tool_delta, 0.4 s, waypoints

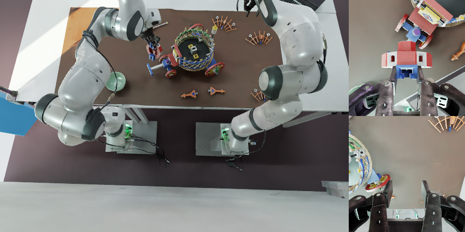R 406 767 750, 5 100 -2, 100 -5 -1, 47. L -119 831 617, 14 98 10, 84 -7 -53, 31. Camera 1142, 0 97 25, 100 0 0

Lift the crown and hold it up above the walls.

R500500500500500500499 L601629507496560495469
